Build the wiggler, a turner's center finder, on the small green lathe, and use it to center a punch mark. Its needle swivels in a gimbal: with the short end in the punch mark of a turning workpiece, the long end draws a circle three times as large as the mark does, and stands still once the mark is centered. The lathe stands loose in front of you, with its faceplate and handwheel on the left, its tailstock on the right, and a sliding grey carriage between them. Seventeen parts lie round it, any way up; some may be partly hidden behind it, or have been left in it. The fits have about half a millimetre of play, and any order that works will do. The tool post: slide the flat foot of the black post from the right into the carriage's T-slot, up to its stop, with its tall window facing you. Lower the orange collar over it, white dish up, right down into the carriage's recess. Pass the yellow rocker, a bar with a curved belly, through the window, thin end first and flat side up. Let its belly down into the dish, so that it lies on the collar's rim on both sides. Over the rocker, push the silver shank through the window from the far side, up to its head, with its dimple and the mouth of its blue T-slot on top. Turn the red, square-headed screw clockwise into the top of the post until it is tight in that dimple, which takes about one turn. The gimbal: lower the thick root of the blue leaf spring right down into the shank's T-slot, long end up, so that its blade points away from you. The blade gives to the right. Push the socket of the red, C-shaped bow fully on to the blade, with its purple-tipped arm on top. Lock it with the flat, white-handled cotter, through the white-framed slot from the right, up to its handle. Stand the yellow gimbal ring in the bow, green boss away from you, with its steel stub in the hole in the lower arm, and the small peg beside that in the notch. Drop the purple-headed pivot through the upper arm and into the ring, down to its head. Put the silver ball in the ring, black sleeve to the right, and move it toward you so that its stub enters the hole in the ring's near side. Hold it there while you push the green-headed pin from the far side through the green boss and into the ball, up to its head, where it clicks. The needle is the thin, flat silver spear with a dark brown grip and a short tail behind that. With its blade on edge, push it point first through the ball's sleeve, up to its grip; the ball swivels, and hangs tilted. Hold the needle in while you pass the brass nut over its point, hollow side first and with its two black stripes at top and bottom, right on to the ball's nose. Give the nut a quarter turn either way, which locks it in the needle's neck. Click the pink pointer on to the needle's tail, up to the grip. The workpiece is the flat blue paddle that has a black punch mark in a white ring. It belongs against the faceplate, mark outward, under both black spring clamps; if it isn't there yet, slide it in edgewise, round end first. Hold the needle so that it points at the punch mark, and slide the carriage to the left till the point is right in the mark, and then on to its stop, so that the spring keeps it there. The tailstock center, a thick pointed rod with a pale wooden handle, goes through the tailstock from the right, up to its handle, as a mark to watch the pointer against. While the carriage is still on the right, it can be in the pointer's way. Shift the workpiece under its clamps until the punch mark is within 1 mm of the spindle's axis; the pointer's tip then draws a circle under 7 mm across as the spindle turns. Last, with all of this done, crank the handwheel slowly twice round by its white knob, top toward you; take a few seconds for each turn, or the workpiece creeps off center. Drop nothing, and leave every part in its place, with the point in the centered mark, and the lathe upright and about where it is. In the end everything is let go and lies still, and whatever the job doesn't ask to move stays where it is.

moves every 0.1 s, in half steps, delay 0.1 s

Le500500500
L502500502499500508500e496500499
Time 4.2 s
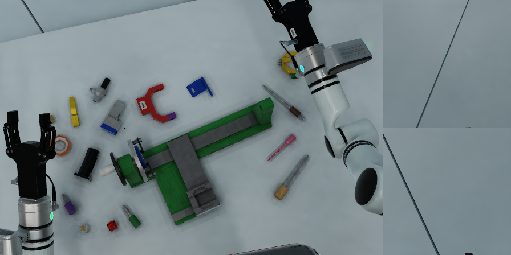C574 R540707385464486592581544539062e569676275 L427694313501456590591464481062e443683226

L505500505497502518500e494498501
L507502509496502526500e488496500
L508504511495504534500e482494501
L508504511496504540500e478494500
L510504514496504548500e475492502
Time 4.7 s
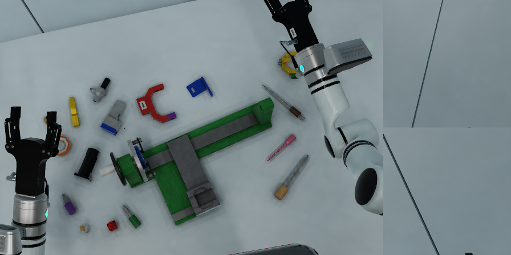C574 R540707385464486592581544539062e569676275 L430695315512460591597484480062e442682226

L510508514495506554500e478492500
L512510514496508562500e476492500
L510514514497508568500e471488501
L508518511500510573500e467486501
L507522509502512577500e461482502
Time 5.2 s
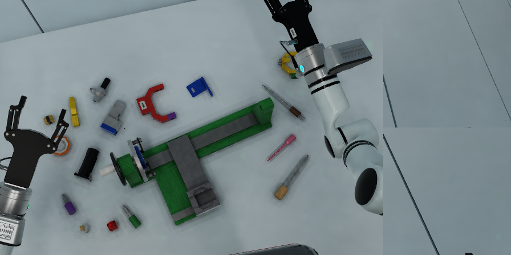C574 R540707385464486592581544539062e569676275 L433697319536476590589537474062e436680226

L500522510505514582500e463482502
L499526508508516588500e463480502
L493526507510520591500e463480502
L488528502513524593500e461476502
L484530501517528594500e461474502
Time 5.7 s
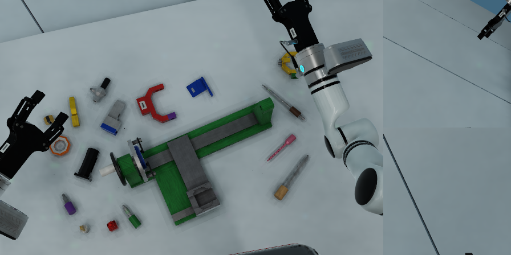C574 R540707385464486592581544539062e569676275 L434705321558512581521593471062e426675227

L478528500519530596500e462474500
L472526500521534597500e464474498
L468524499523540597500e464470500
L464522498523544595500e464466500
L462516498523548595500e464466500
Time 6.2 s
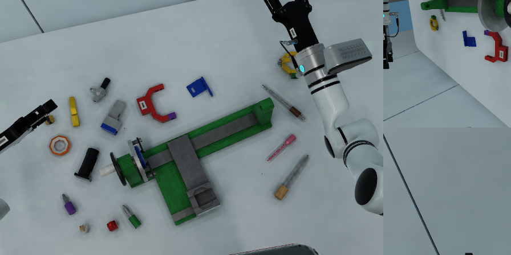C574 R540707385464486592581544539062e569676275 L429712320558545568441580496062e418669227

L460514496524552593500e466466499
L462510496524558589500e466462499
L464508496521562586500e467460501
L466504497521564584500e470460499
L470500497520566580500e472462496
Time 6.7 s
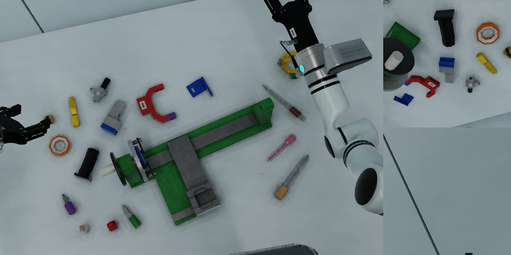C574 R540707385464486592581544539062e569676275 L421716319538576554418500557062e409659226

L475502492516568576500e474460496
L479500491515570571500e474460496
L484500487512572567500e476460496
L488502486510570562500e478460497
L495502483509570558500e481462495
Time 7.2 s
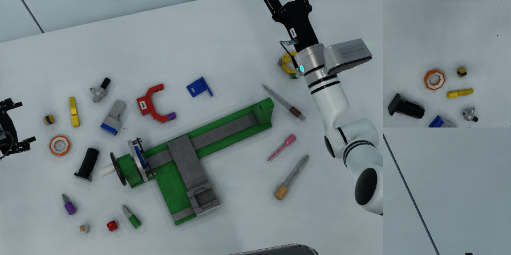C574 R540707385464486592581544539062e569676275 L418717316518587546486456589062e403649225

L498504477506568554500e483462495
L500506476503566547500e485464495
L504506474501564543500e486464496
L507508471502562539500e489466494
L507510469500558536500e489468494
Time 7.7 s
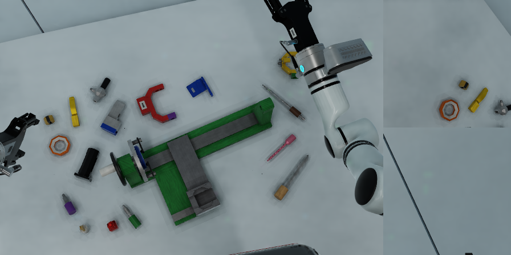C574 R540707385464486592581544539062e569676275 L419720309508591541552461576062e399641224

L506510464497552532500e490470496
L507508467498550526500e492472497
L507508469498546522500e493474495
L507510467497538520500e494478497
L507508471495532517500e496480499
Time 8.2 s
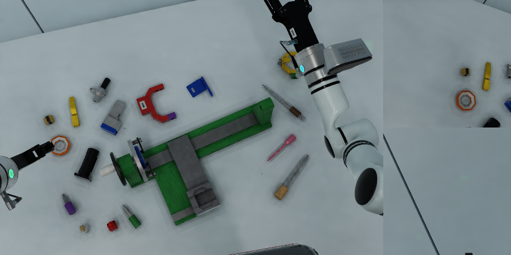C574 R540707385464486592581544539062e569676275 L423723299503593536590482540062e397634223

L506504477498528514500e496484499
L503502482498524510500e497486495
L501504484499516506500e498490498
L502502490499508504500e498494498
Le500498500
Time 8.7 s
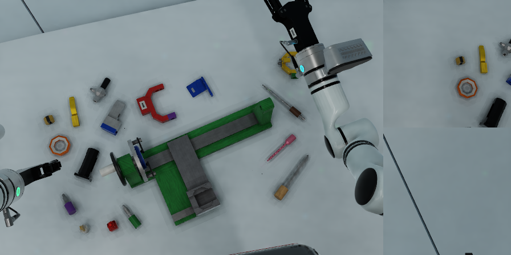C574 R540707385464486592581544539062e569676275 L424724295502594534597490523062e396631222

hold
hold
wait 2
R500498500500500498500e500500500
R500492502503498492500e504500503
R499488504509498483500e509496508
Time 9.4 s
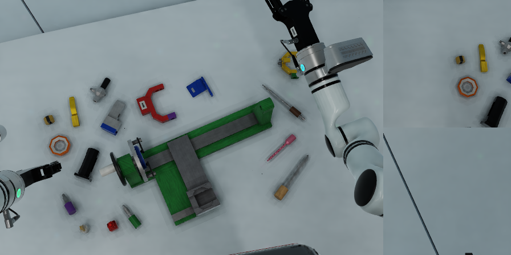C574 R540706385463486592581543539062e569677275 L424724295502594534597490522062e396631222

R501478508514496476500e514492514
R502464514519494471500e516492513
R501454516524494461500e519494509
R497452516528492454500e518498503
R500448514531492446500e522498503
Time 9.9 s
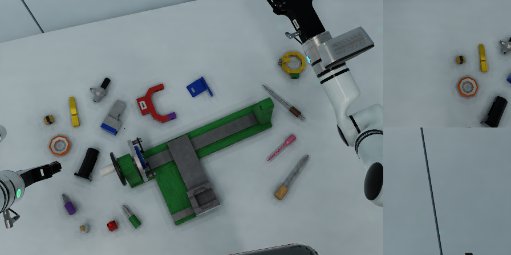C574 R538698387453483587587507549062e573675278 L424724295502594534597490522062e396631222

R500448512536492441500e526496502
R496450510541492436500e529490511
R493450507543490432500e533488511
R489448504548488427500e533488509
R490458500551488423500e535486508
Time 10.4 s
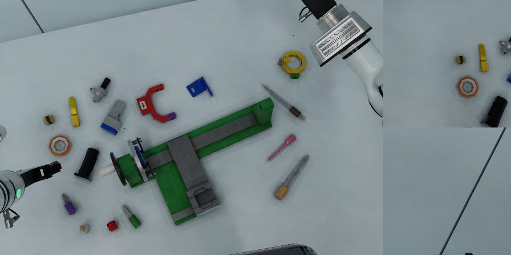C574 R535687389437485576570446547062e579672280 L424724295502594534597490522062e396631222

R486464496553488419500e538486506
R487470492558486418500e540484504
R490480486560484414500e541478509
R490488484562480415500e543476509
R493494481567476413500e543472509
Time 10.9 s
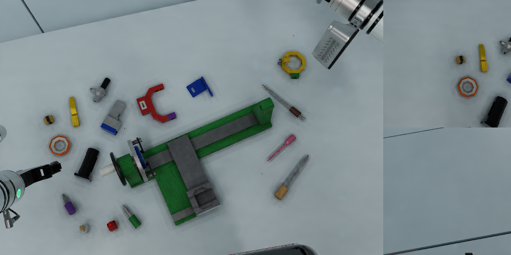C574 R529681385421506561494400502062e590667283 L424724295502594534597490522062e396631222

R496504477567474413500e543472507
R498510473569470414500e544472503
R504522472569466414500e544468503
R511526471568464416500e542466501
R517530468566460417500e543466499
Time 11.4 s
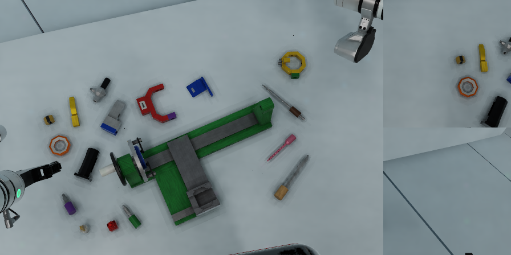C574 R528686378420533549441442444062e599660284 L424724295502594534597490522062e396631222

R524538465564454419500e541464498
R530540464561450421500e539462498
R534542463559448424500e537462496
R537542459556446426500e537462494
R543544458550444429500e535460494
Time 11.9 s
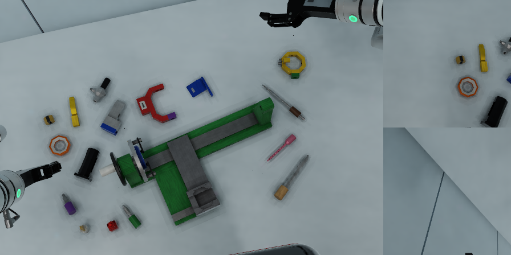C574 R535699366436564542473533409062e609650284 L424724295502594534597490522062e396631222

R545544457545440432500e531460495
R549542457543438436500e530460493
R550540453538438439500e528460490
R552536454534440443500e526462490
R550534451529440448500e522462491
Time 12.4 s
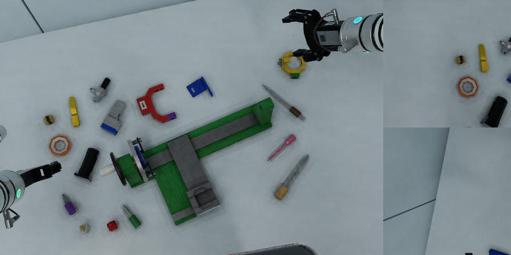C574 R547712354456582538550557435062e617641282 L424724295502594534597490522062e396631222

R550532451524442451500e520464491
R550528451519444455500e518464491
R544524450517444460500e516466490
R542522452512448463500e514468490
R540520454509454467500e511472492
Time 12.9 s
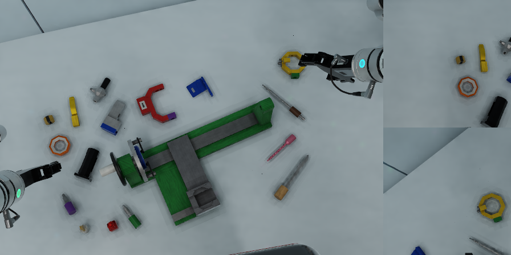C574 R560720341472590533592535482062e621632280 L424724295502594534597490522062e396631222

R535516457509458471500e511474492
R531512460506462477500e509476491
R526510466505466481500e508480491
R523508471505472485500e507482493
R516506474502478488500e505486495
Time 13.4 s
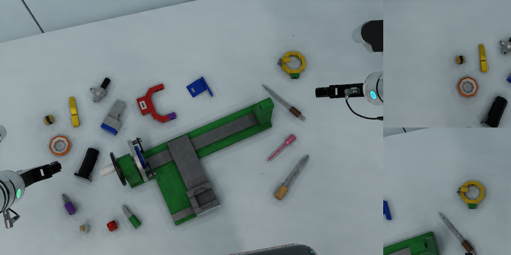C574 R567723332481593531598515513062e623627278 L424724295502594534597490522062e396631222

R509502481501486492500e503492496
R504502486501492496500e500496498
R501502492e500498500
R499500496
R496500497
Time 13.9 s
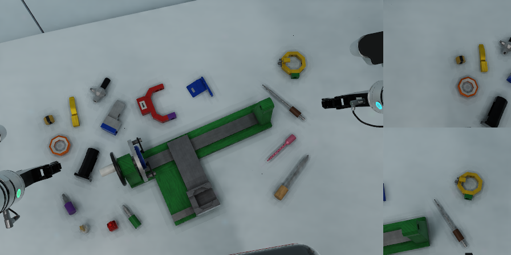C574 R570724329484594530597510522062e624625277 L424724295502594534597490522062e396631222

R494500497
R494500497
R494500497
R496500497
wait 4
L510498502502514498472
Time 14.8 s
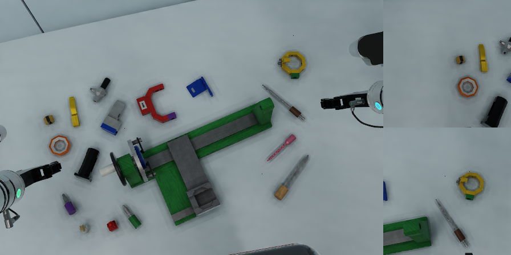C574 R569724329483594530597510522062e624625277 L424724295502594534597490522062e396630222

L520496501507530497472
L520496499507532495482
L519498497505532495500
L520498499507532495500
L520498499507532495500
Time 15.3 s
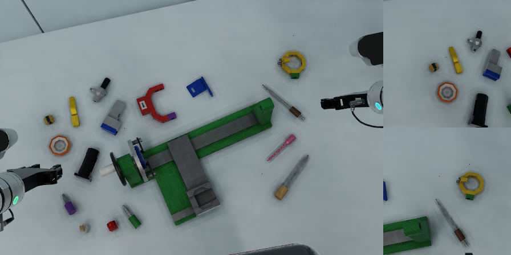C574 R569724329483594530597510522062e624625277 L430723295516591538599488489034e396628219

L521500497505532495500
L520502499507530495500
L522502502507530495500
L526504500505532495500
L528504500505532493500
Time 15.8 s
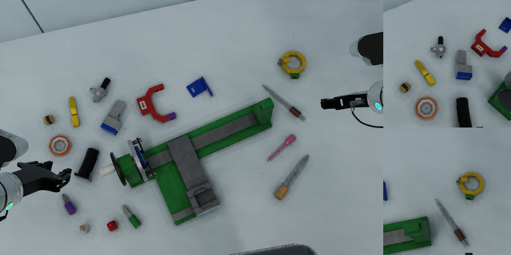C574 R569724329483594530597510522062e624625277 L434723295528589536590488459034e396629217

L530504501507532493500
L530506501505532493500
L529508499505532495500
L530508503507532493500
L530510503505534493500
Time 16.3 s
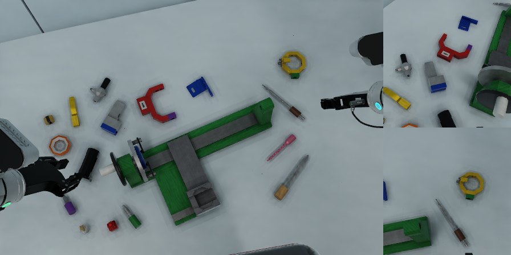C574 R569724329483594530597510522062e624625277 L441725295543585529569489429034e397636220

L530510501505530495500
L530506503505526495500
L522506502503522494500
L514502504503510496500
L514502502502508498500
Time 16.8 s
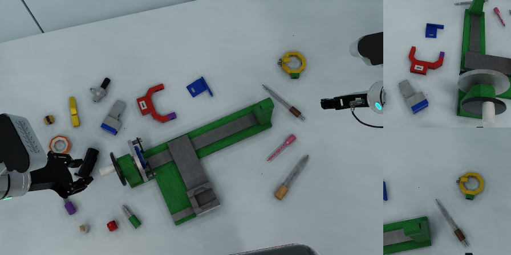C574 R569724329483594530597510522062e624625277 L446727294551583522552490415034e400642226

L514504502502514498500
L514506502503516496500
L518504503503516496500
L514502502503510496500
L510500502
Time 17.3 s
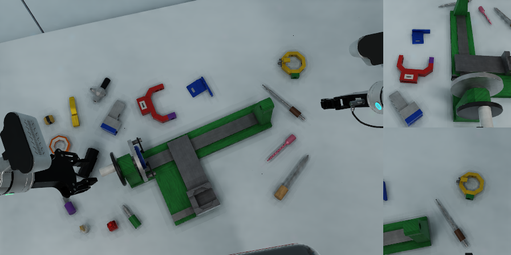C574 R569724329483594530597510522062e624625277 L448728295554582517541492409034e401644229

L506500501
L504500501
L504500501
L504500501
hold
hold
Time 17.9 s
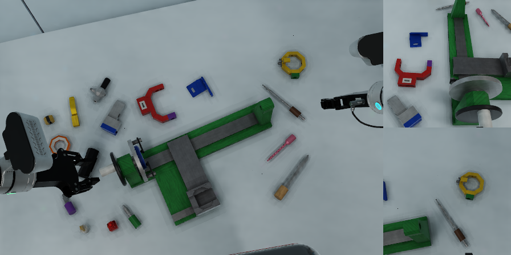C574 R569724329483594530597510522062e624625277 L448728295555582517540492409034e402645229

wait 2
L507520507
L514534512
L517532509
L515526506
L513524506
L512520504
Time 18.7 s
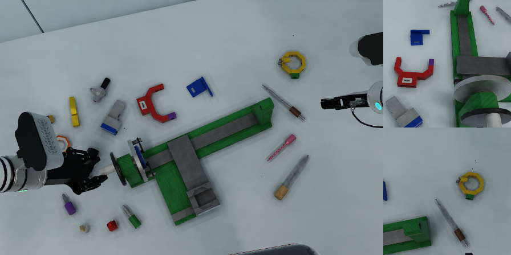C574 R569724329483594530597510522062e624625277 L452736297555582517541491409034e404649232

L508512503
L506512501
L506512503
L506512501
L508510501
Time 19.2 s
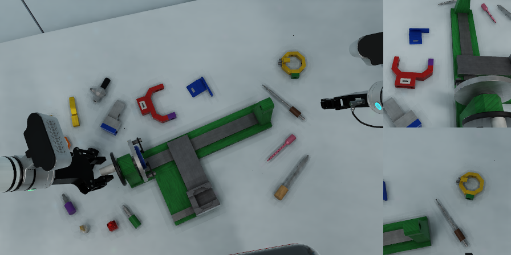C574 R569724329483594530597510522062e624625277 L454739298555581517541492409034e406651233

L506512501
L504508503
L502504500
hold
L500502500500502500466
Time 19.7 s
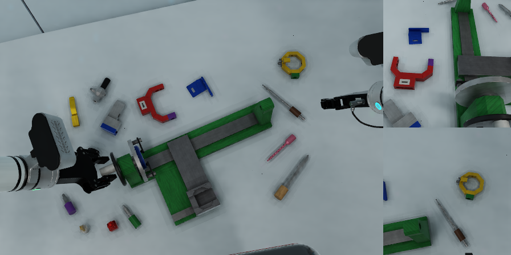C574 R569724329483594530597510522062e624625277 L455740298555581517541492409034e406652233

L500502500500502500466
L500500500500500500480
L500500500500500500484
L500500500500500500484
L500500500500500500484
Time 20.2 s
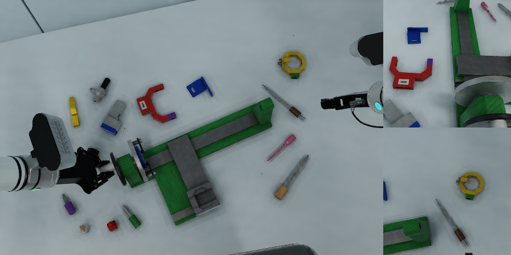C574 R569724329483594530597510522062e624625277 L455740298555582517540492409017e406652233

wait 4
L501500496
L504500490
L504500488
L504502488
L504504490
L504504490
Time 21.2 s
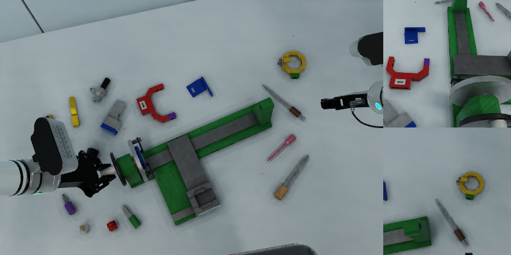C574 R569724329483594530597510522062e624625277 L456740296555582517540492409017e406652232

L504506490
L504506490
L503506492
L503508494
L503508494
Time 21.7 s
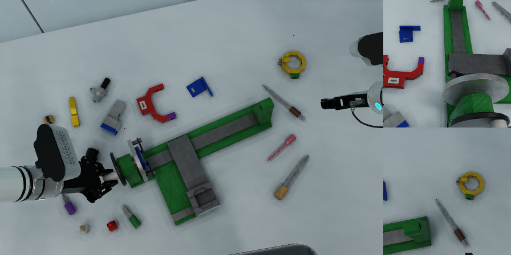C574 R569724329483594530597510522062e624625277 L457742293555582517540492409017e406653230

L503508494
L501510494
L503512494
L501510496
L500510498
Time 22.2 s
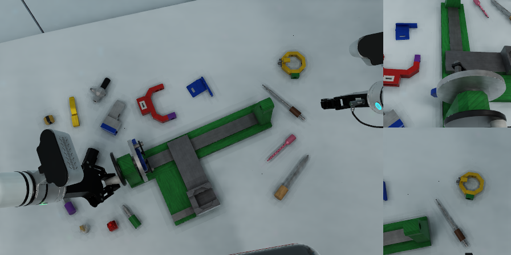C574 R569724329483594530597510522062e624625277 L457744292555582517540491409017e406654229

L500512498
L500512498
L500512500
L500512500
L500510500
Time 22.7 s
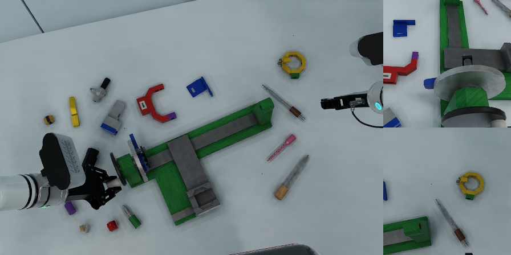C574 R569724329483594530597510522062e624625277 L458746291555582517540491409017e407655228

L500512502
L498514502
L498512502
L497510504
L497512506
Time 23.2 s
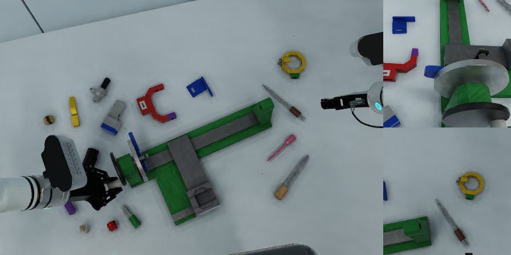C574 R569724329483594530597510522062e624625277 L458749291555581517540492409017e408657229

L497510504
L497508506
L497510508
L497510508
L497508508
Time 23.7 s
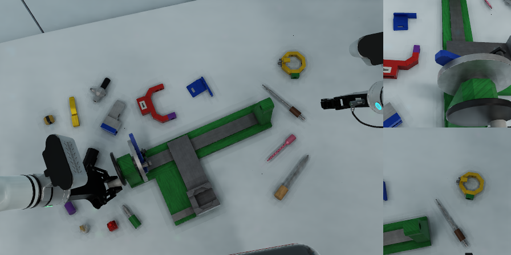C574 R569724329483594530597510522062e624625277 L457751292555582517540492409017e409658230

L497508508
L497506508
L496506510
L494506509
L496506510
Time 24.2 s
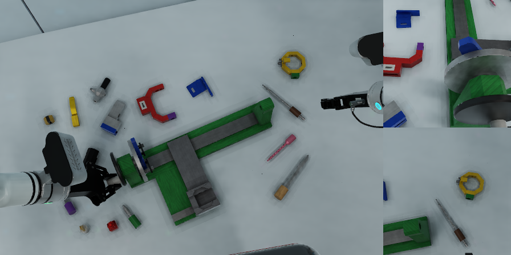C574 R569724329483594530597510522062e624625277 L456753294555582517540492409017e411660233

L494504509
L494504511
L494504509
L494502511
L494502511
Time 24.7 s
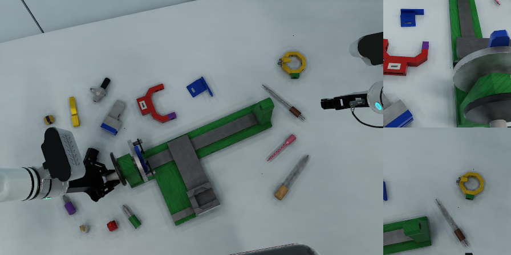C574 R569724329483594530597510522062e624625277 L455754296556581517540492409017e413660235

L496502510
L496500510
L494498511
L494498511
L497500508
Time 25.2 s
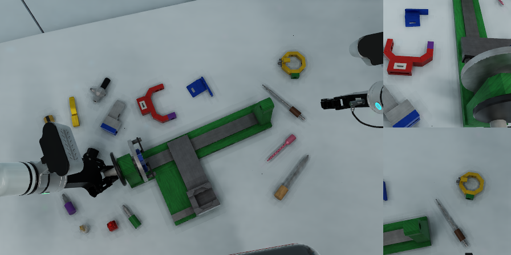C574 R569724329483594530597510522062e624625277 L454754298555582517540491409017e414660237

hold
hold
hold
R474506484489506504500 L498500502500500500518
R448512469478510509500 L500500502500500500518
R448510473480506509500 L500500502500500500514
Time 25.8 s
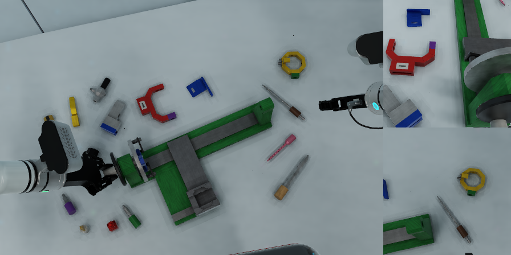C574 R565725325482595524597514517062e622627279 L454754299555582517540491409031e414660238

R448510473482508509500
R443514466478512511500
R450512472480508509500
R450512472480508509500 L488482496
R441514464476512510500 L475462492
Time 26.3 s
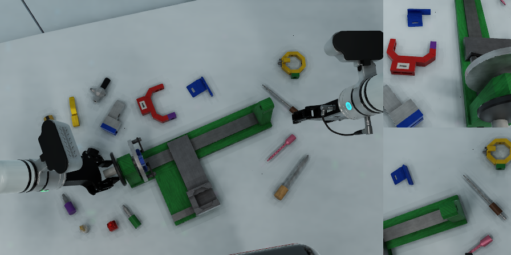C574 R553728319475596509597524505062e616632286 L454753299556581516540491409033e413659238

R448512469480508509500 L471468493
R450512472480508509500 L473474492501510504500
R443514465476512510500 L480470489503522507500
R450512470480508509500 L483472495503518507500
R448512469480508509500 L486478496505520507488
